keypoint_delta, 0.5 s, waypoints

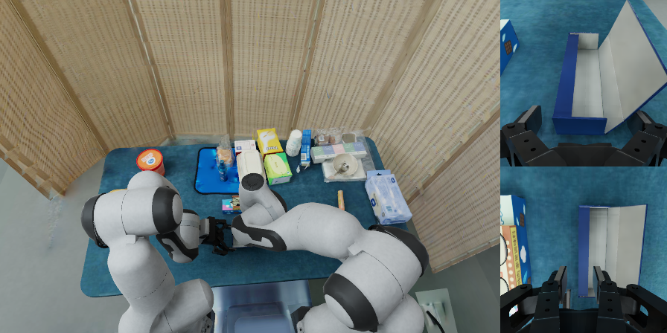R 37 1084 432, 3 100 1, 6 1 -100, 28. L -37 1199 402, 84 54 7, 8 0 -100, 85. Camera 1225, 2 84 54, 100 -3 0

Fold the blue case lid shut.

R576461522494500492494499501 L498500500500497522505498474
